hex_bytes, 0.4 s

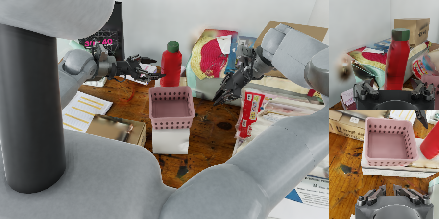R 167 779 777, -46 88 14, -1 -17 99, 19. L -18 753 921, 88 30 36, 38 0 -93, 84. Camera 969, 0 72 69, 100 0 0

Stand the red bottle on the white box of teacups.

800800800800800800C9C8278185748008008020BE
